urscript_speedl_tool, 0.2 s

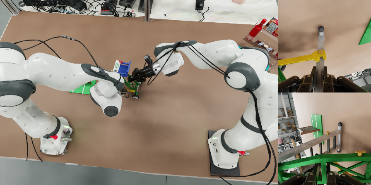R -49 1026 528, -88 44 -20, 46 88 -11, 18. L -137 1052 501, -3 68 73, -95 -26 20, 17. Camera 1162, 1 92 39, 100 -1 0

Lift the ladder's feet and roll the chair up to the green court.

speedl(in_tool([-0.001, 0.000, -0.110, 0.00, 0.00, 0.00]), a=5) # right
rq_move(200) # right
speedl(in_tool([0.001, 0.002, -0.001, 0.01, 0.01, -0.01]), a=5) # left
rq_move(255) # left
